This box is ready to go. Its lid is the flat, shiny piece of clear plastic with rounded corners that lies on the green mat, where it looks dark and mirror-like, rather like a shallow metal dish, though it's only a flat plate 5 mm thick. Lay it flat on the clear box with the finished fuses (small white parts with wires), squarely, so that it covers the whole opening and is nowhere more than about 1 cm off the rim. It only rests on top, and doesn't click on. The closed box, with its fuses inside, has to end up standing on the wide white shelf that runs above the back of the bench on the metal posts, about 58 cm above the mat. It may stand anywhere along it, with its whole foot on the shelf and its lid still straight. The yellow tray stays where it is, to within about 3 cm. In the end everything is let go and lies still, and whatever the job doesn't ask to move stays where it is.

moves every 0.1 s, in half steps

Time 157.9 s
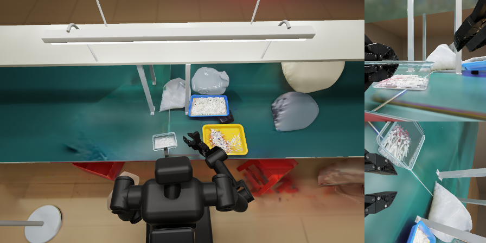C562 R511830395449554567579499561036e583791277 L471838374485500599500600500017e433800263

L500502500500500500525
L497502501500500500510
hold
hold
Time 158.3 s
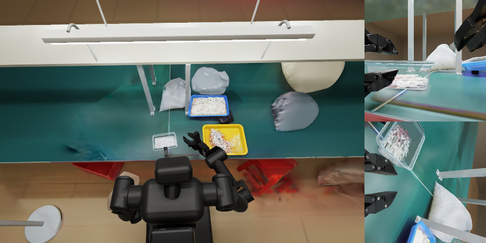C562 R511830395449554567579499561036e583791277 L471838374485500599500600500034e433800262

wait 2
L505500478
L508500460
L510504456
L506502476507500457500
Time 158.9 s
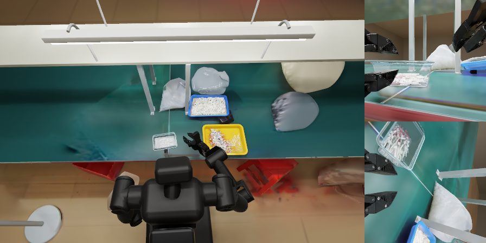C562 R511830395449554567579499561036e583791277 L473839368485500599506600501034e433799259

L501500492514500415500e470492468
L487498499515498398500e461492475
L489496500518498397500
L490496498518498395500
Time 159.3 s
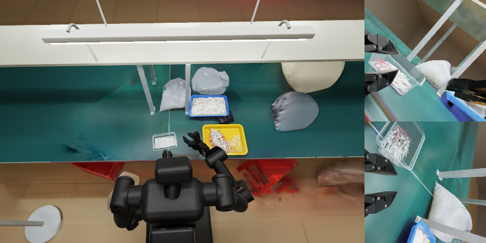C562 R511830395449554567579499561036e583791277 L473838368485499599565575511034e428798254

L491504496516500396500
L491506496517500399500
L494504500518498401500e509510536
L496504514509500443500e503508540
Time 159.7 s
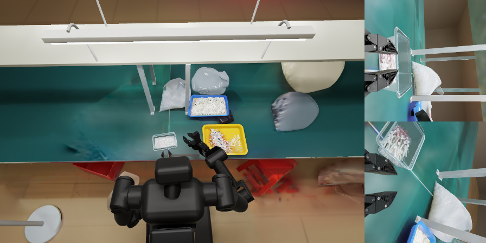C562 R511830395449554567579499561036e583791277 L471839368482499598598503518034e428798258

L501500524503502488500
L501498518
L501500513
L500500515e485502524
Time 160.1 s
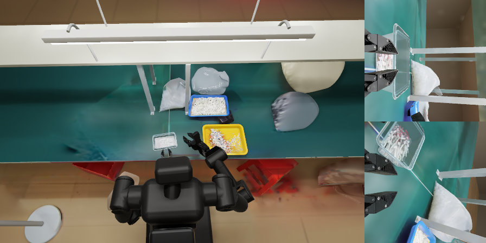C562 R511830395449554567579499561036e583791277 L471839371482499598598500518034e427799262

L498500514e482502527
L501498513
L502500510
L501500509
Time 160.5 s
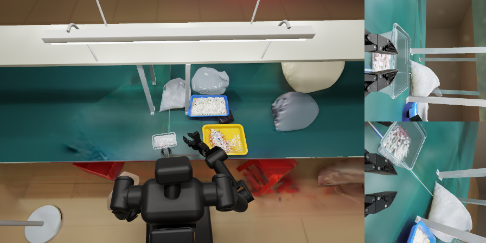C562 R511830395449554567579499561036e583791277 L471838374483499598598500517034e426799265

L501502509
L500500511e487500521
L501500507e484500522
L503498503
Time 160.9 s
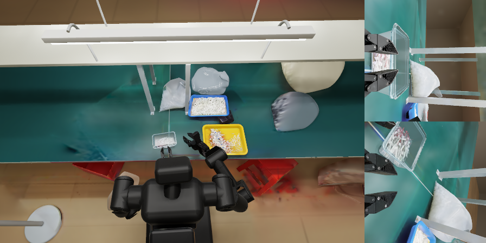C562 R511830395449554567579499561036e583791277 L470838376482499598598500518034e424800268

hold
hold
hold
R497506503505502504500 L497500486
R495512507510504507500 L496502472500502500500
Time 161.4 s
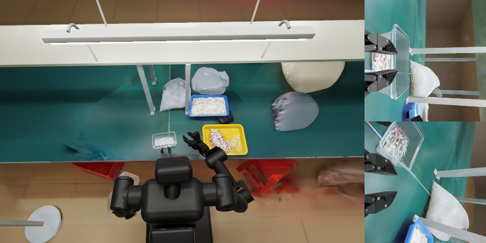C562 R511829396449551569580499560036e582791276 L470838375483499598598501517034e424799268

R493530506513506510500 L472508469496510498500
R490536509517508511500 L446514473494518500500
R492538503513506510500 L443512480495514502500
R491534501511506509500 L445510487496514500500
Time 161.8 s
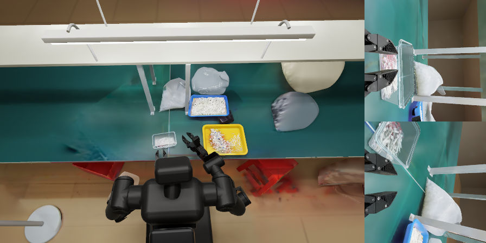C562 R509834399449538577583497556036e577794271 L461841370493502600600501507034e410795264

R492530508515508511500 L441510490494518498500
R489534506516508513500 L428514491493518501500
R495528502508506508500 L457508493497512501500
R494528504508506508500 L457508495497512501500
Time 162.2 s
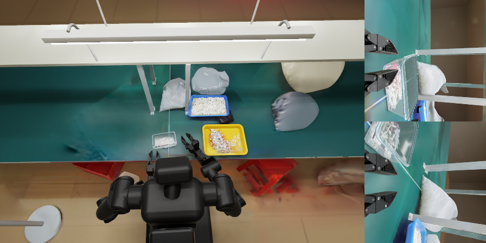C562 R508839400451526583586498552036e570796270 L449843369504505600600501496034e398790264

R492522514517508511500 L445514496494516500500
R489534511515508511500 L429516498493518501500e451466492
R486528512512506507500e475506537 L452512525495512502500e480486502
R485522515508504506500e484504543 L463512552497504501500
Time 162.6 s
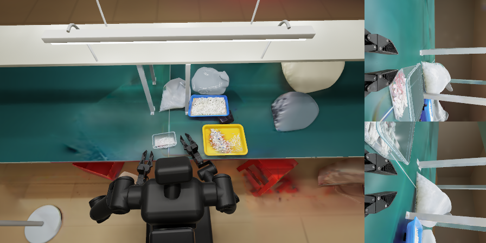C562 R506844402454513588588499547036e563798275 L439846372514510599599500486034e392786264

R484518513507502503500 L478506558
R485512511 L487502562
R483510508 L497502559
R486504507e507496525 L498498556
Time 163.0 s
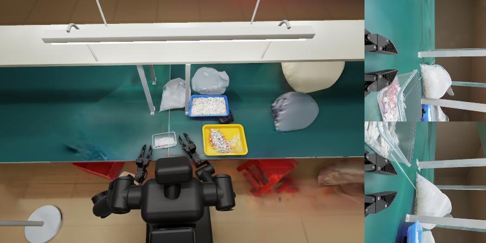C562 R503846404454511588589499546036e559799279 L436847383514509599599500486034e393788269

R489504506e513496525 L498500545
R490502502 L500500535
R497502503 L502500527
R499502502 L501500522
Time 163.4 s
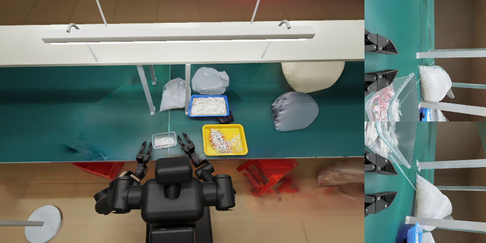C562 R501847405454511588589499546036e561798283 L436847391514509599599500486034e395789274

R499502502 L500500520
R497500503e513496516 L502500516
Re516494518 L503500514
R497500501 L502500512
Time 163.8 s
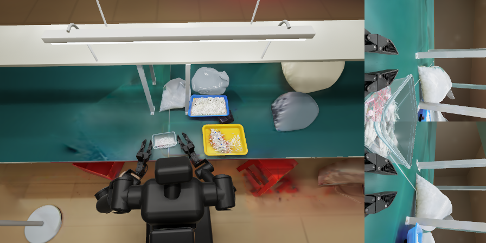C562 R500847405454511588589499546036e562798285 L436847394514509599599500486034e397790275

L502500512
R502502501 L502500510e508506497
R499500502 L502500510e508506497
Re511496511
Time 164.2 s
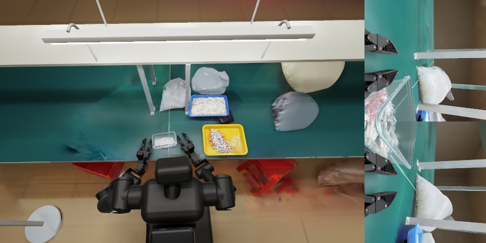C562 R500847406455511588589499546036e562798286 L436846396514509599599500486034e398790276

Re511496511 L503504499
L503502499
L503502499
R504500500
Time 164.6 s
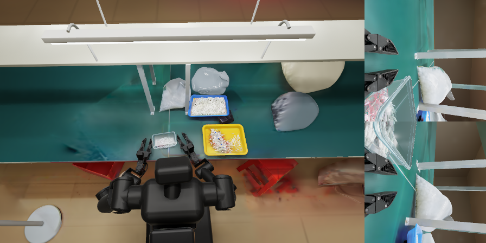C562 R500847406454511588589499546036e563797287 L436847396514509599599500486034e398790276

hold
hold
hold
hold
R493500497 L508500501
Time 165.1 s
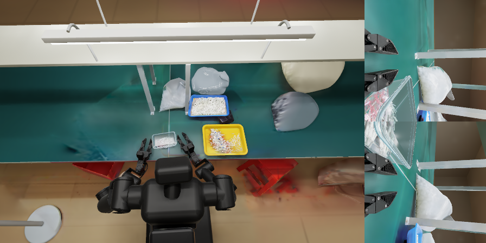C562 R500847406455511588589499546036e563797287 L436847396514509599599500486034e398790276

R486500496 L514500502
R474500495 L524498504
R466500494 L532498507
R468492498 L527486507
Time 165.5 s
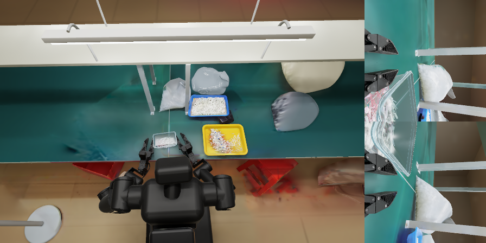C562 R497847405456511589589499545035e562797287 L440847397513510599599500487034e399791276

R476480501e511496509 L523476508
R479446508e534492506 L525446517502506501500
R480422516 L528422525503506499500
R488398529504496502500 L534398543503508497500
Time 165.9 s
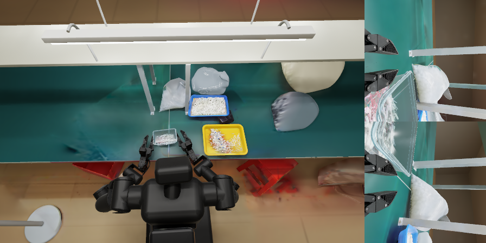C562 R498838409457513590590499543033e568796288 L441838401513511599599501487034e394788277

R497390538503498503500 L540390554503510497500
R500382546503500503500 L542380559505510498500e482486521
R500382546 L542382559503508497500e492492523
R500382546504498502500 L542382559503508497500
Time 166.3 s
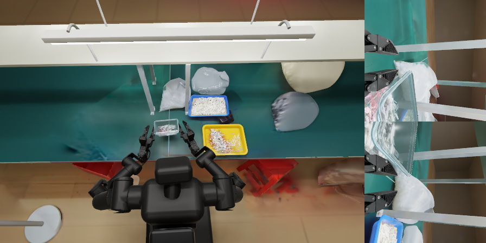C562 R502818419460513591591499540033e575792292 L445818413516511598599502484033e390784282

R500382546504500502500e505492524 L542380559503510497500
R500382546e497494527 L540380558503510497500
R500384546503500503500 L541380557505508498500
R500382546 L541380557505508498500e515496552
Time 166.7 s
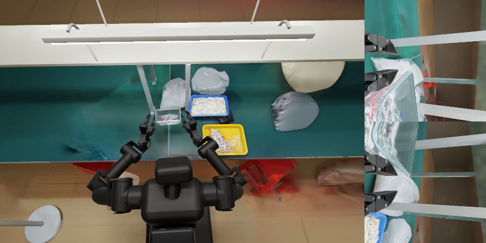C562 R507797429463513592593498538033e577790298 L450797425519511598598502481033e389781292

R502382546503500503500 L543382557503508497500e522498557
R501378539 L542378548504510495500
R498376532503498503500 L539374541504510495500
R497372518 L537370526503508497500
